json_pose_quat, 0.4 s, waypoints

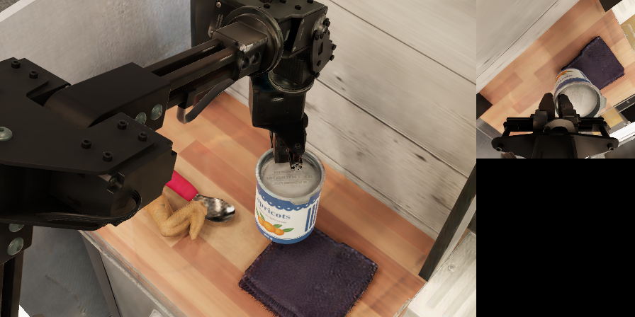R 361 88 115, -2 -1 -100, -57 -82 2, 7. Camera 56 -178 638, 40 44 -80, 74 -68 0
{"arm": {"position": [0.361, 0.088, 0.115], "rotation": [0.007, 0.954, -0.299, -0.009], "gripper": 0.007}}

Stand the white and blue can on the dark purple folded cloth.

{"arm": {"position": [0.345, 0.035, 0.094], "rotation": [0.011, 0.951, -0.308, -0.008], "gripper": 0.000}}
